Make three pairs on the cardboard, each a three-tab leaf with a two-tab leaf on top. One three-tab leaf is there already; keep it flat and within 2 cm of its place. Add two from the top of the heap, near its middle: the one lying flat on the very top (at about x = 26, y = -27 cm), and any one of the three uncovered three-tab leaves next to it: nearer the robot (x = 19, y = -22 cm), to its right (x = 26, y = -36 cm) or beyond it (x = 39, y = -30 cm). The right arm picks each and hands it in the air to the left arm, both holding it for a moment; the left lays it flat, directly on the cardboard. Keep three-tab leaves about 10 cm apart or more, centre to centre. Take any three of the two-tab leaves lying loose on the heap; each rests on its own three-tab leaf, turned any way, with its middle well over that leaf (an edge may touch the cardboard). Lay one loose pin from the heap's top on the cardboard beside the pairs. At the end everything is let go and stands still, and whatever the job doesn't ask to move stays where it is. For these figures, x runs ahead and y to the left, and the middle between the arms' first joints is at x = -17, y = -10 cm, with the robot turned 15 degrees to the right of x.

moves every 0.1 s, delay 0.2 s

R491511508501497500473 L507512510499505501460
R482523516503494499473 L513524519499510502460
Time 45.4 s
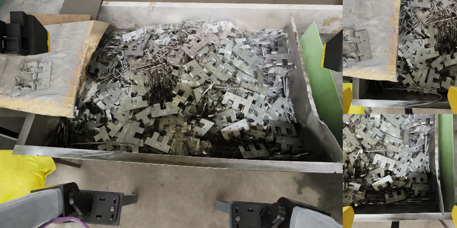C567 R573568305503587549600501493093 L426572317502588547600499497093

R469538528505490499485 L523542534498518503460
R462541537510488498500 L529551545499524504468
R461539545514488498500 L532554554501528504478
R462538550517488498500 L534552557503529504493
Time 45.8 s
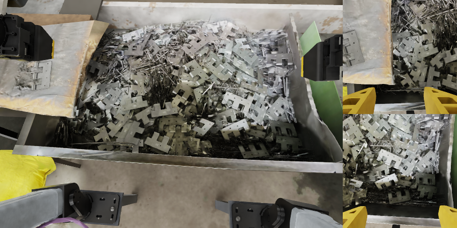C567 R566580309497589545600502502067 L431581321506591542599500487037

R462536553518489498500 L536550558504530503500
R461538556518488498500 L538550557504531503500
R459541558517488499500 L538552556504532502500
R459543558517488499500 L538553554504533502500
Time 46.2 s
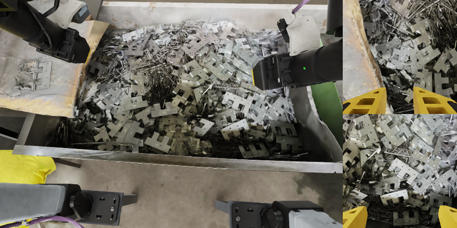C567 R552598319490586550598500519067 L440601336512593535592503461022

R457542557517487499500 L538552555504534502500
R456540557517486499500 L540547557506535502500
R455539556518485499500 L541543560507536501500
R455540555518484499500 L541543558507537501500
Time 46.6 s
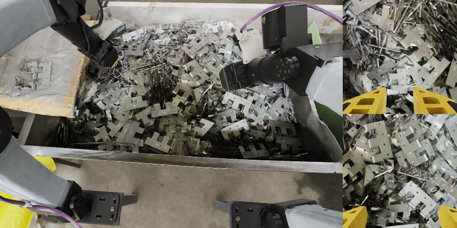C567 R540614330485583553595498531067 L449620348517595526579502439022

R461537546515486500500 L536542547504533501500
R466534539512487500500 L531542535501529500500
R478520528509491500500 L521531517499520499500
R484509521508494501500 L514522504497513499500
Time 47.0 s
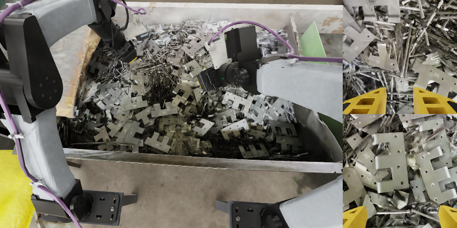C567 R528633343478579557590493544067 L459638366522595522555506417022

R488494517508495502500 L509510496497508498500
R489489516508496502500 L509504497498505498500
R490490513506496502500 L509502497498504498500
R490491511505497502500 L508502497498504498500
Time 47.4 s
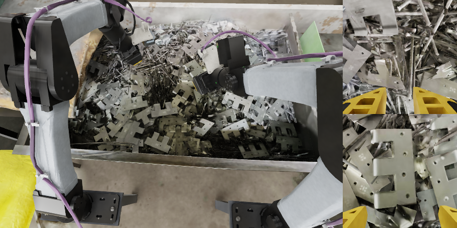C567 R525642347477579557587491548067 L462647370523595518543507410022

R490492510504497502500 L509502497498504498500
R491492510504497502500 L508502497498503498500
R492493508503497502500 L508502497498503498500
R494496504502498501500 L505502497498502498500
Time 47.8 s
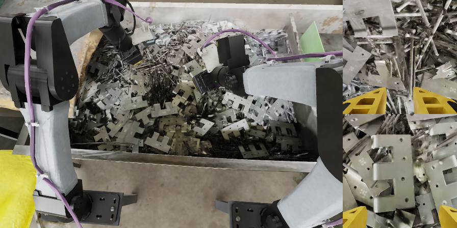C567 R525641348477578559587490548067 L462646370524595519542507410022

R496499501 L502502497
R498501500 L500501497
L499501497
L499500498
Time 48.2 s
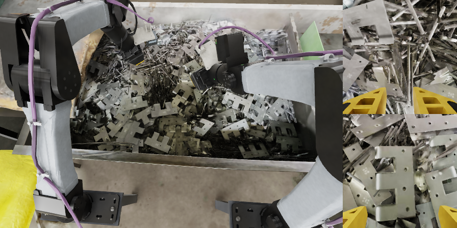C567 R522640350475575560586489550067 L465647371526595518540506408022

hold
hold
hold
hold
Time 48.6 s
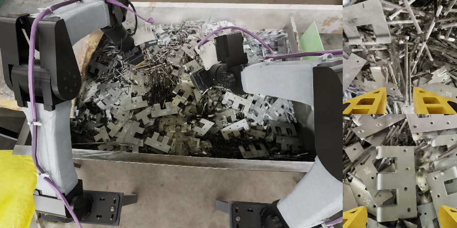C567 R522640350474576560586489550067 L465647370526595516540505408022

R500506499499500500500 L499506499498500500500
R499512498497499500500 L500512498497500501500
R498516497496499499500 L500516497496500501500
R498517497496499499500 L500518496496500501500
R499514496496500499500 L500515496497500501500
R499512496497500499500 L500512497497500501500
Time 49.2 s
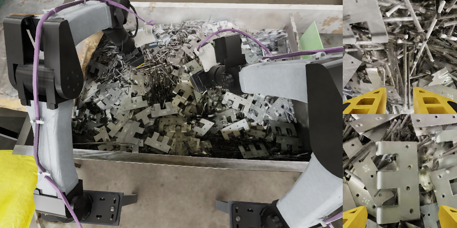C567 R522642350474577559586490551067 L465649370526595514540503408022

R499510496497500499500 L500509497
R499510496497500499500 L500509497
R499509496 L500508497498500501500
R500508496 L500508497
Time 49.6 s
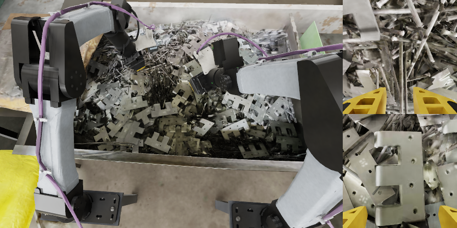C567 R522647349475579556585491551067 L464654368525596511540500408022

R500505497 L500507497
R499504497 L500505498
R500504497 L500503499
R499503497 L500502499
